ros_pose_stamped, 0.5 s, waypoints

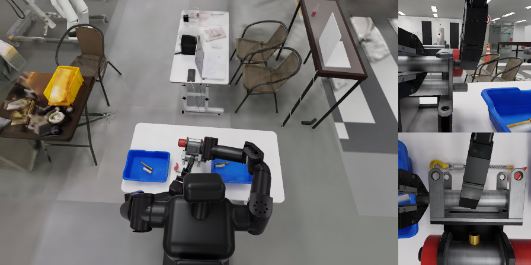R 458 -28 178, 17 4 -99, 98 -10 16, 15. L 463 52 171, 94 -28 -20, -20 2 -98, 24. Camera -139 14 1605, 49 0 -87, 4 -100 2
right_pose: {position: {x: 0.4584, y: -0.0278, z: 0.1783}, orientation: {x: 0.738, y: 0.669, z: 0.076, w: 0.042}}
right_gripper: {position: 0.0150}
left_pose: {position: {x: 0.4628, y: 0.0520, z: 0.1712}, orientation: {x: -0.476, y: 0.611, z: -0.513, w: 0.369}}
left_gripper: {position: 0.0240}

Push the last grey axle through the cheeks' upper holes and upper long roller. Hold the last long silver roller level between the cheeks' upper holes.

right_pose: {position: {x: 0.4592, y: -0.0191, z: 0.1793}, orientation: {x: 0.737, y: 0.670, z: 0.078, w: 0.037}}
right_gripper: {position: 0.0000}
left_pose: {position: {x: 0.4629, y: 0.0520, z: 0.1713}, orientation: {x: -0.477, y: 0.611, z: -0.513, w: 0.369}}
left_gripper: {position: 0.0221}
